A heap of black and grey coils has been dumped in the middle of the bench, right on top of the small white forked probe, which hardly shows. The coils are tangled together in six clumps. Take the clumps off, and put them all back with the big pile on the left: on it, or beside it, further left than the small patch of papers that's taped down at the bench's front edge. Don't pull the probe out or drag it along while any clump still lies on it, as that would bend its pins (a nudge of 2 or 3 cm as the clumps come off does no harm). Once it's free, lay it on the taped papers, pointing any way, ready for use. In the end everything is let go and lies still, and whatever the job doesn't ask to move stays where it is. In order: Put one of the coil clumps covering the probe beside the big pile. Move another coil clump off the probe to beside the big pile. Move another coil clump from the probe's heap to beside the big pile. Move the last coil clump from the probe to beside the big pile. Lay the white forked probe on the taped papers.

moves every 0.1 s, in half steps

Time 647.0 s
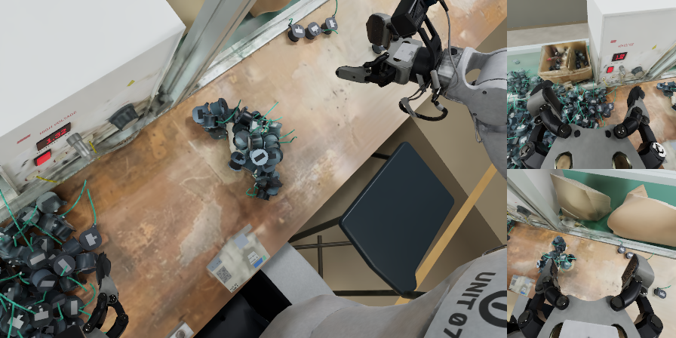C564 R603631337432560542554503584121e694605250 L493626239451529582586498552120e571600128

R507506501495502503500 L509502505496506502500
R514510502488506508500 L516504512490510502500
R529520504480512514500 L533504523483520504500
R537526503474514517500 L543502533479526506500
R544532504470516519500 L548502534476530509500
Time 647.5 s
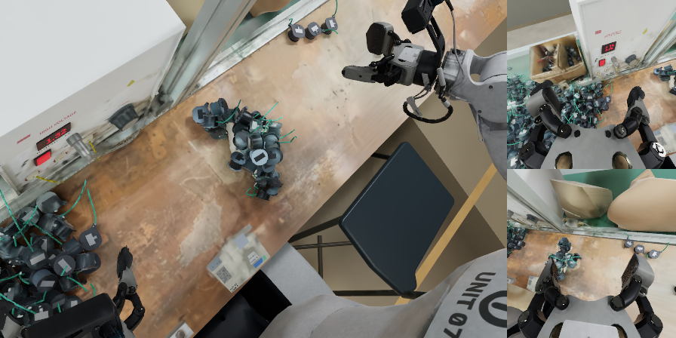C564 R608634338428558537558523578120e693605247 L499628244462540584592507538120e565601127

R543532506470516519500 L548502534476530509500
R543532506470516519500 L545502534478530507500
R541530504470516519500 L546502535478528507500
R543530506471516517500 L546502535478528507500
R543530506473516519500 L548500537478530507500
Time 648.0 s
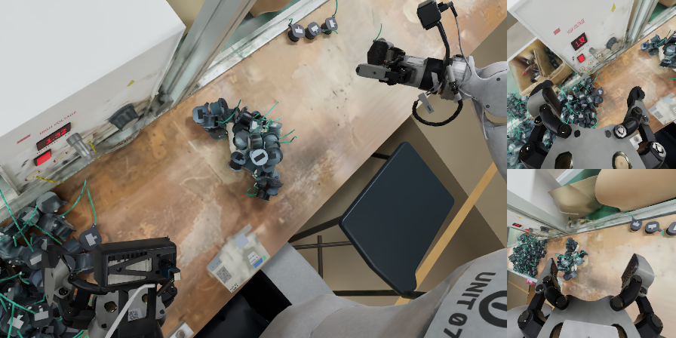C564 R618641339422554532561552560120e692605244 L510630252481557580598518511120e552606131

R543530503472516520500 L545500537479530508500
R543532503470516519500 L545500537479530508500
R541530504470516519500 L546504535478530507500
R540530506470516519500 L545504534478530507500
R540530506472516520500 L545506534478528507500
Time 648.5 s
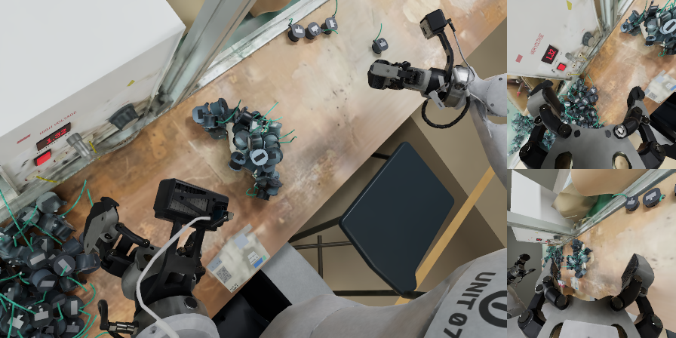C564 R628649339417547529555576535120e691606244 L521631260497573568595523481120e538612145

R540528506472514520500 L546506535478528507500
R540528506470514519500 L548508537478526507500
R540528509470516519500 L548510537478522504500e450508587
R542528507472516520500 L555514538479502497500e462504586
R540528506472516520500 L554516539480484496500
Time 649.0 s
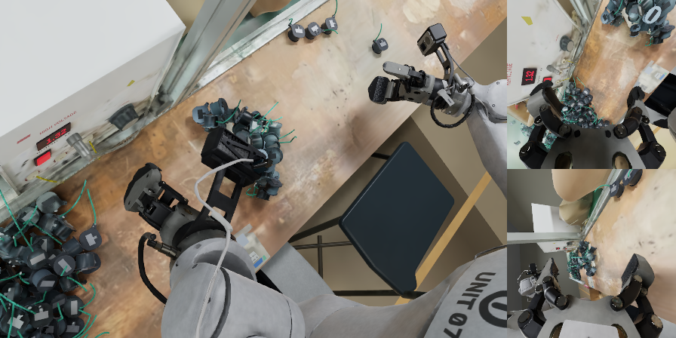C564 R637656340412539529542591505120e690607247 L534635269504586551593516466120e527614167

R532522506477512514500 L563518540483480493495
R522516506484508510500 L546522532480482498495
R512506505493504505500e514490512 L549524532480482498493e411420619
R506502502e517486507 L545526534480482498500
R500502497 L551524536481482497495
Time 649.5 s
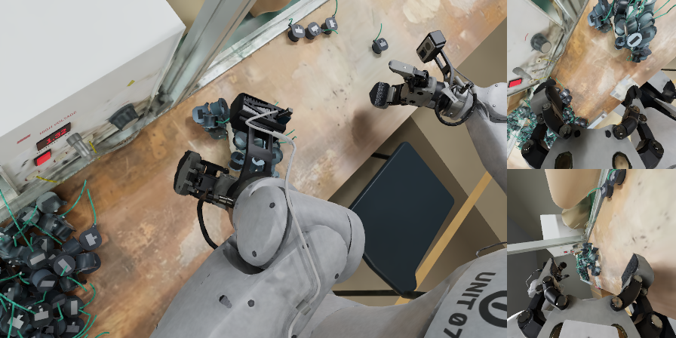C564 R641659341412536530536593495120e691607250 L549641276502593536599504484112e506599193

L552526535481480494500e505454603
L553526533481480494500
L550526534480478496500
L556526530478476491494e541474581
Re512490505 L549522532480476493494
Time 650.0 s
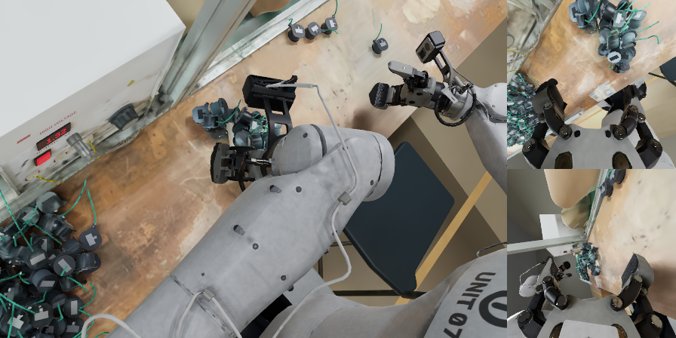C564 R641659341412536530536593495120e692606250 L563647284504598518600495504107e512592215

Re513488506 L545522531484482497495
L548520527487488497500
L531512516494492498500e522478535
L525510514e512474529
L517508520
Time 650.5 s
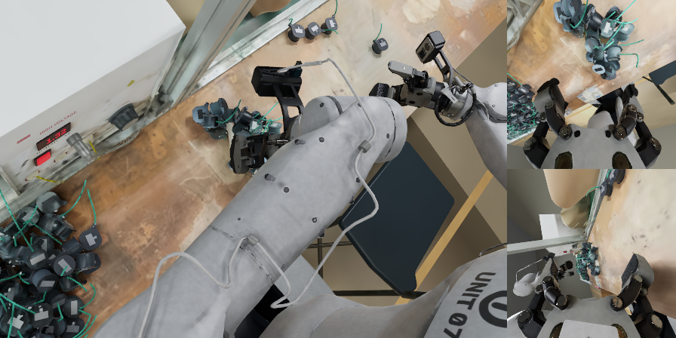C564 R641659341412537529537593494120e693605250 L572651290505599512599493513104e520588224

L525508517
L522508511
L519508509e511484518
L512504505e504480517
L503500508
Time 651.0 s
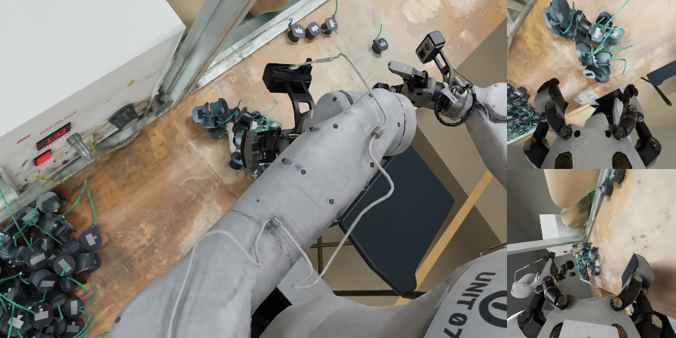C564 R641659341412536530536593494120e693605250 L577652292505599512599493513104e524586228

L508502507
L512504505
Re507492504 L509504505
Re509492505 L512504505e507484514
L510502504e504480514
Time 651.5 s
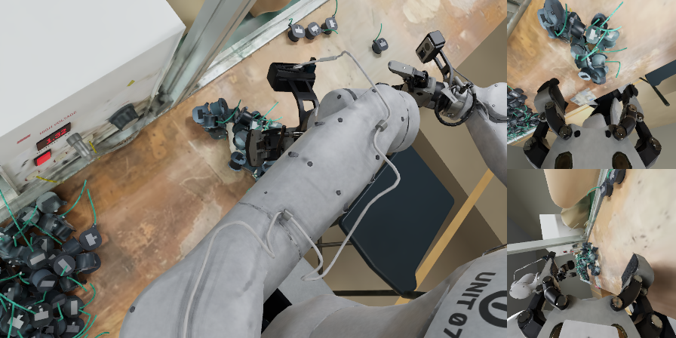C564 R641659341412536529537593495120e694604251 L579653293506599511599493513104e526585230

L500500506
hold
hold
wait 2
L500512503
L500526503
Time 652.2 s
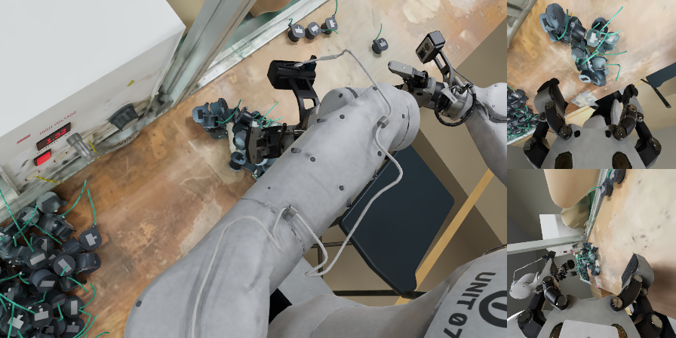C564 R641659341412536530536593494120e694604251 L579654294505599512599494513104e527584231

L503548503
L505562504
L503562503
L503558503
L503542500
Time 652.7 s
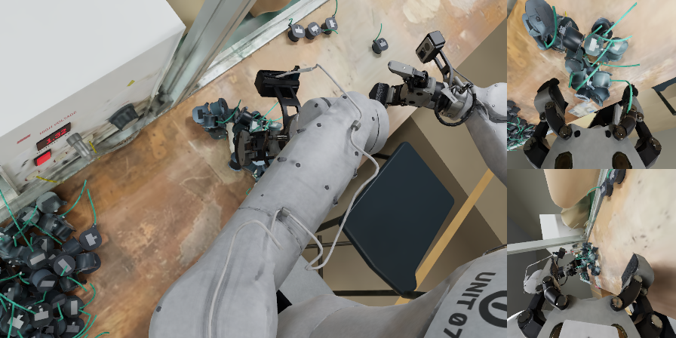C564 R641659341412536530536593495120e694604251 L580668296505599512599494513104e532590230

L503530497
L503514500500502500460
L503506500500502500460
L500502500500500500460
L501502498498500499460
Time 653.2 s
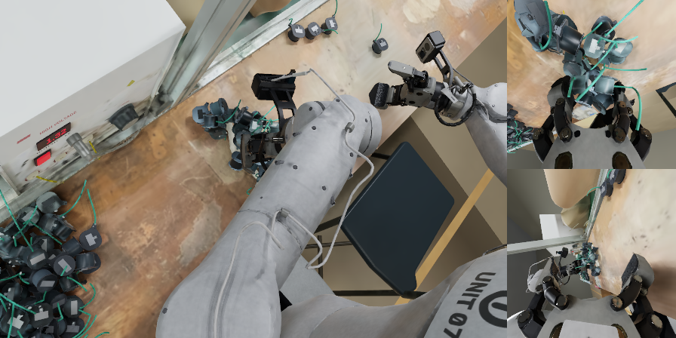C564 R641659341412536530536593495120e694604251 L580670296504599512599494513068e534591229

L503500497498500499460
L501500498500500500460
L501500498500500500460
L501496498
L501492498
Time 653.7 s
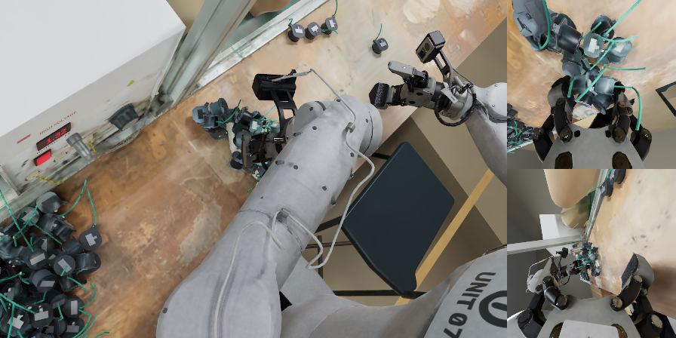C564 R641659341412536530536593495120e694604251 L580670296505599512599494512068e534591229

L500486500
L497482503
L496460505
L496438505
L496418507
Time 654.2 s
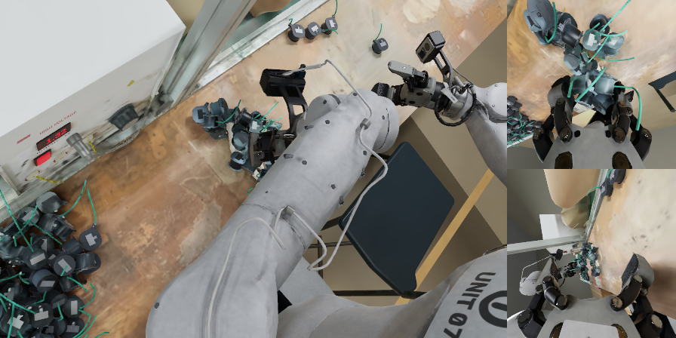C564 R641659341412536530536593495120e694604251 L580661295505599511599494513068e531587231

L496408507
L496426510
L496448510
L496476505
L496490505
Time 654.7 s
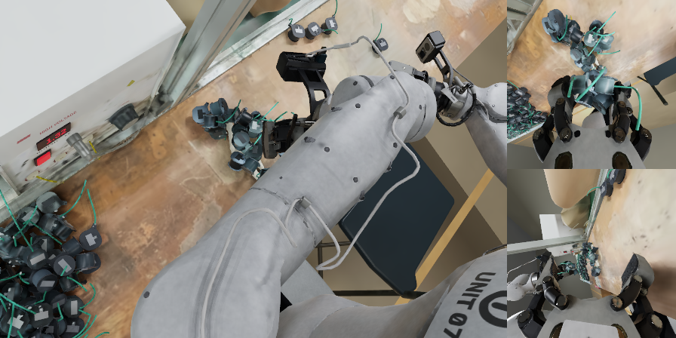C564 R641659341412536530536593495120e694604251 L580648295505599511599494512068e527581233

L495496503
L496496502
L497498503
hold
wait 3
L492500491500506500490
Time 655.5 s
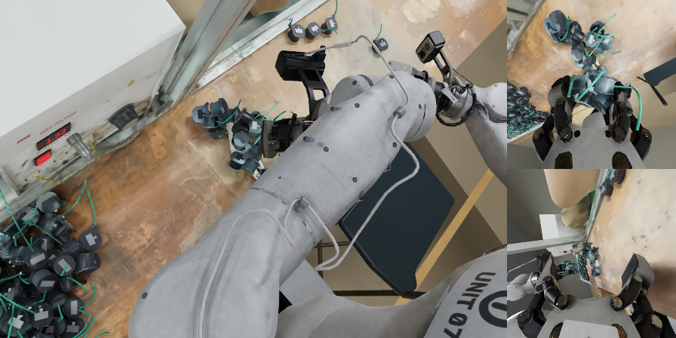C564 R641659341412536530536593495120e694604251 L580648295505599512599494512068e525581232

L484500478500512500490
L468500458500522500490
L458500445499530502490
L454502441499530502490e431474469
L457502440500530500490e433468467
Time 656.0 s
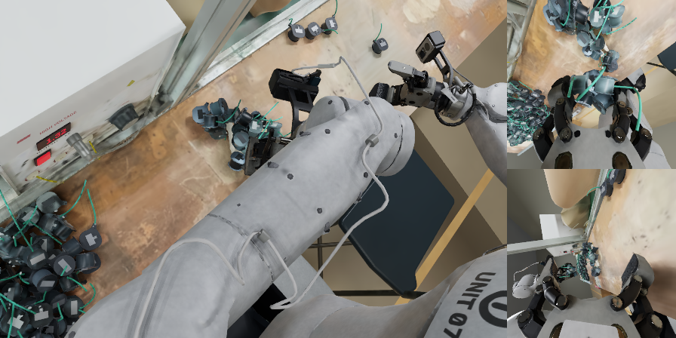C564 R641659341412536530536593495120e694604251 L571648285508599510599493490068e513578226

L450502442502530501490
L451504441499528502490
L454506441499526502490
L454506441500526500490
L455510439500530500490e450466456
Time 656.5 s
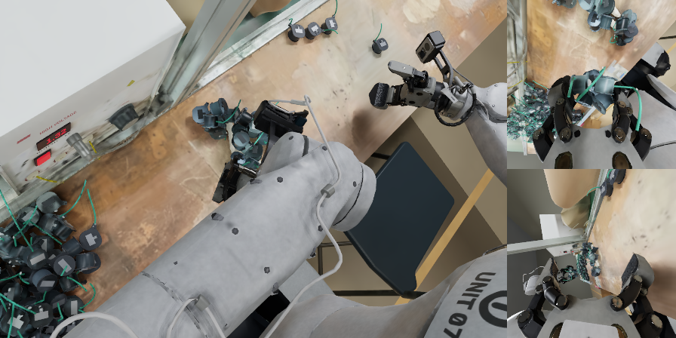C564 R641659341412536530536593495120e694604251 L559649271510599508593493465068e499574215

L455512439499536502490e455462458
L451512441500536503490
L452514442500532500490
L455516439499530502490
L455516439499528502490
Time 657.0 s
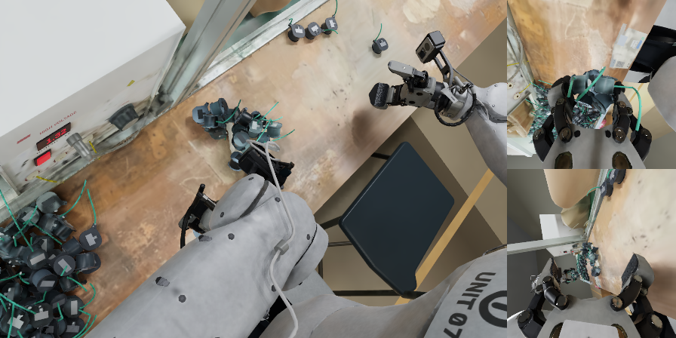C564 R641659341412536530536593495120e694604251 L548652258511599505579494438068e490567203

L455516439497528500490
L454516438499528502490
L455516439500530500490
L456516438498530499490
L455516439497528500490
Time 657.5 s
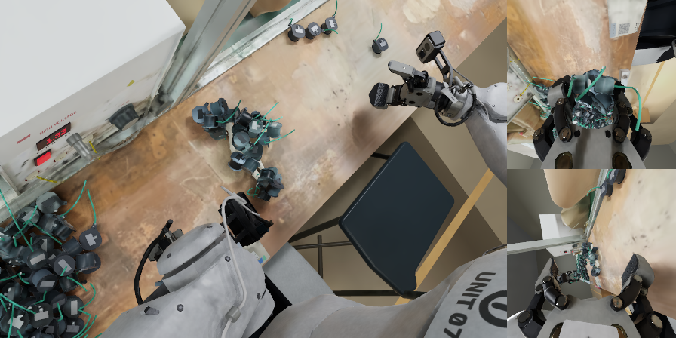C564 R641659341412536530536593495120e694604251 L537656244513599502559494419068e484562189

L455516439499528502490
L458518442500530500490e490496435
L460520443497532500490e493500438
L467532450497520500490
L473542458498508499490
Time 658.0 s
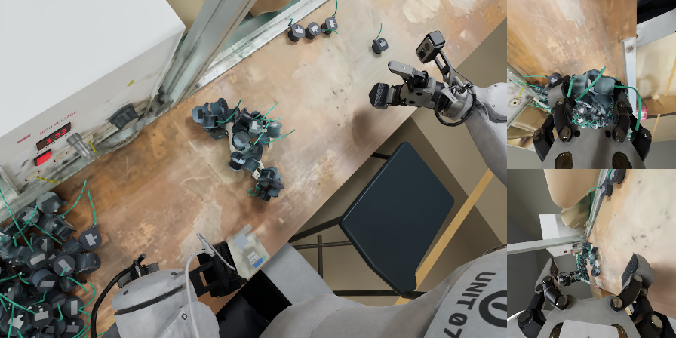C564 R641659341412536530536593495120e694604251 L527662233512599500538495408068e482561176

L478556465
L483560474
L492540482
L495534485
L494536489
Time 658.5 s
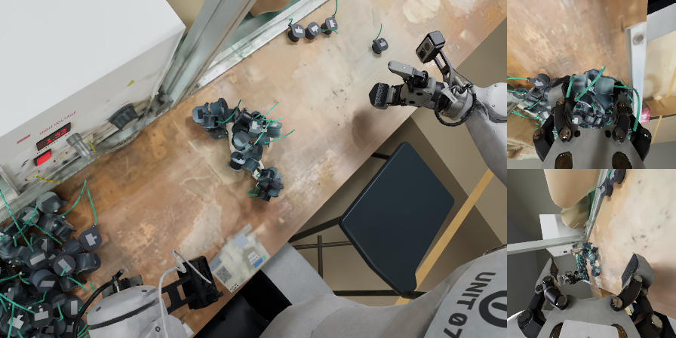C564 R641659341412536530536593495120e694604251 L523672229512599499538495407067e483565174

L492538485
L498522490
L495514488
L492512488
L490512484
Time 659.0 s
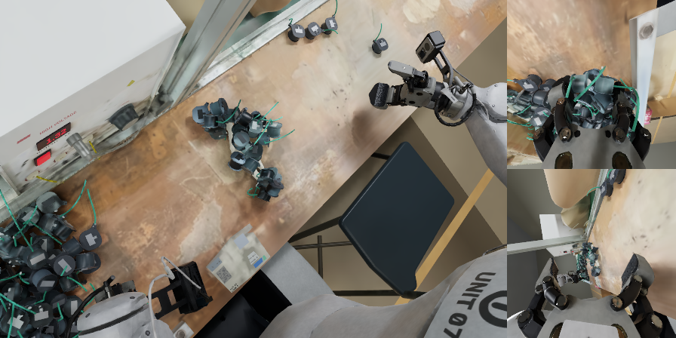C564 R641659341412536530536593495120e694604251 L521677227512599499538495407066e483566173

L491510486
L491508486
L489506485e502506483
L490506484e502504480
L492504488
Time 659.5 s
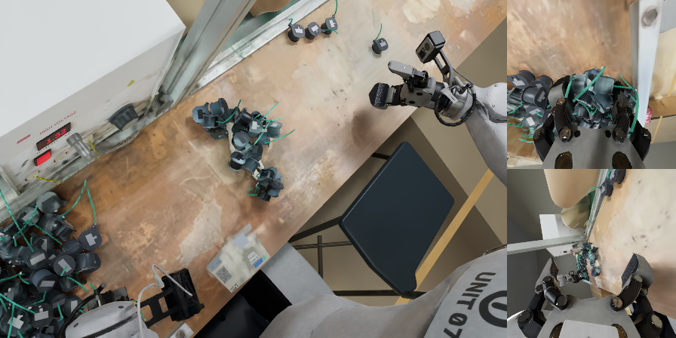C564 R641659341412536530536593495120e694604251 L519678224512599499537494407066e483567171

L497502492500500500523
L498502496500500500523
L503502497498500499520
L503502497498500499505
hold
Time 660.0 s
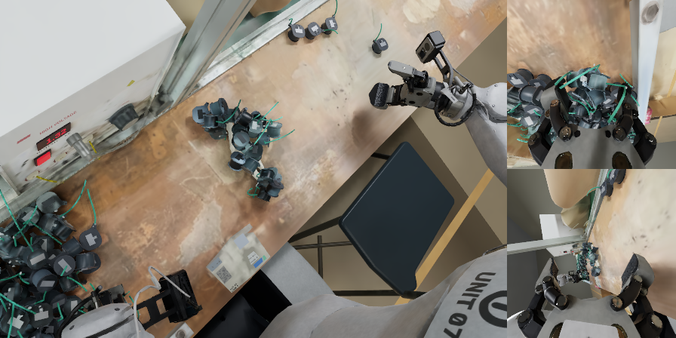C564 R641659341412536530536593495120e694604251 L519678224513599499538494408087e483566170

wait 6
L498488499
L496476499
L492446503
L492422509
L503428530503494503500
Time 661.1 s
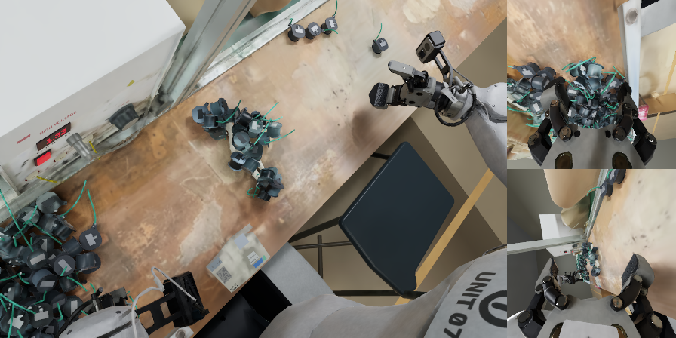C564 R641659341412536530536593495120e694604251 L518668224513599497538492408088e482562167

L514444544506488502500
L528468554507480501500
L532484557504472501500
L538494557503474500494e505532539
L537496561504476501494e508536539
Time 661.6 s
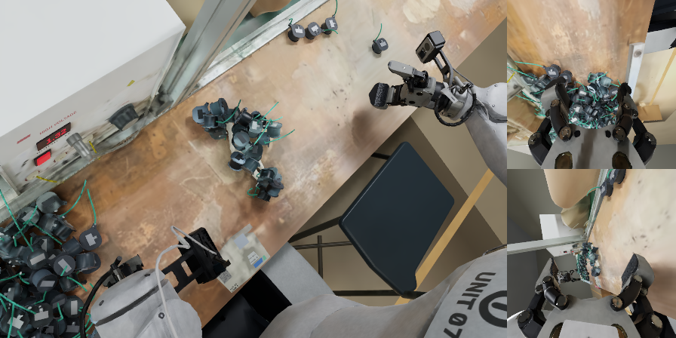C564 R641659341412536530536593495120e694604251 L525662236512599503557496418085e483564175

L541498560506474500493
L541496560506476500500
L539496558503476500495
L538496560503474500500
L538498560504474501495
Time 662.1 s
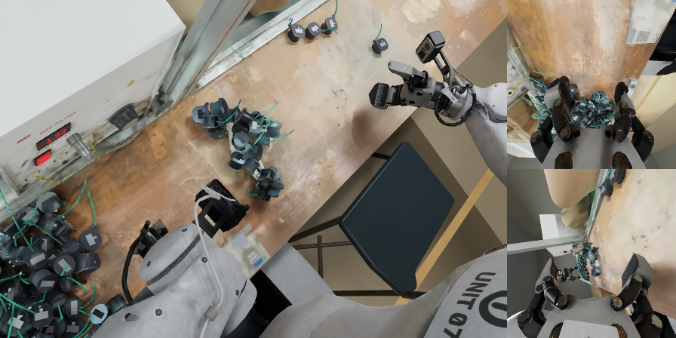C564 R641659341412536530536593495120e694604251 L535661250510599509574499433077e486571187

L538498560504476501500
L541496560504476498500e527538545
L538496560504474498500e528536544
L539498558503474500495
L541498560503476500495
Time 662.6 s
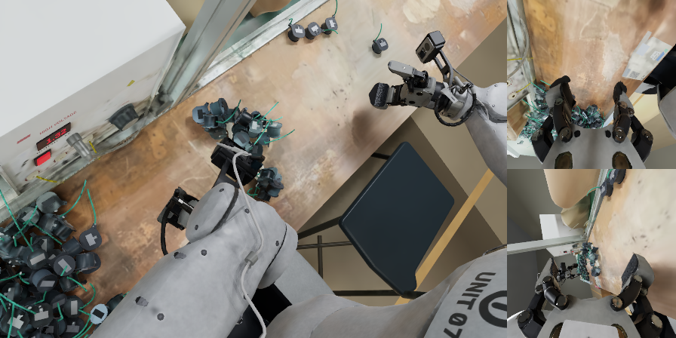C564 R641659341412536530536593495120e694604251 L544661265507599514588501452072e493579199

L541496560504474498494
L539496558504474501500
L539498558504474501495
L539498558503476500500
L536498559503474500500
